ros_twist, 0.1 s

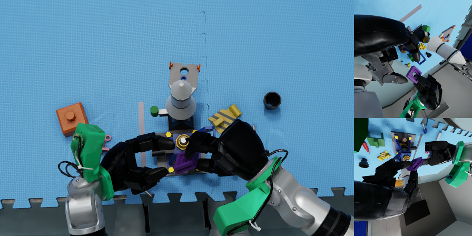R 264 -15 181, 15 66 -74, 58 55 61, 15, tips -2 72 132, -2 94 131, -43 38 56. L 270 35 167, -15 -96 22, -82 25 52, 54, tips 8 -54 136, 5 -114 137, -37 -38 67. Camera 79 29 1040, 29 -2 -96, -7 -100 0

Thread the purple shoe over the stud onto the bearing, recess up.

right_twist: {linear: {x: 0.000, y: 0.000, z: 0.000}, angular: {x: 0.00, y: 0.00, z: 0.00}}
right_gripper: {position: 0.000}
right_thumb: {thumb_x: 0.000, thumb_y: 0.000, thumb_z: 0.000}
right_index: {index_x: 0.000, index_y: 0.000, index_z: 0.000}
right_middle: {middle_x: 0.000, middle_y: 0.000, middle_z: 0.000}
left_twist: {linear: {x: 0.001, y: -0.018, z: 0.009}, angular: {x: 0.00, y: 0.00, z: 0.00}}
left_gripper: {position: 0.061}
left_thumb: {thumb_x: 0.000, thumb_y: 0.000, thumb_z: 0.000}
left_index: {index_x: 0.000, index_y: 0.000, index_z: 0.000}
left_middle: {middle_x: 0.000, middle_y: 0.000, middle_z: 0.000}
